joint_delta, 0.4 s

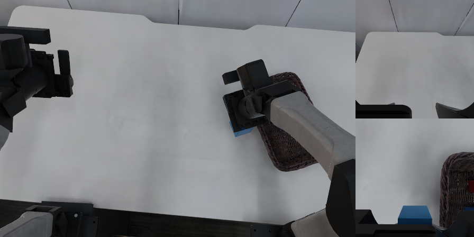R joints 22 98 64 -39 0 1, 295 -184 104, 26 11 -96, 35 -94 -1, 46. L joints -1 72 71 -43 -1 0, 331 301 252, 72 0 -70, -1 -100 -1, 74. Camera 21 1 877, 35 0 -94, 5 -100 2

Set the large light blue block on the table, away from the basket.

R572581572532535584455
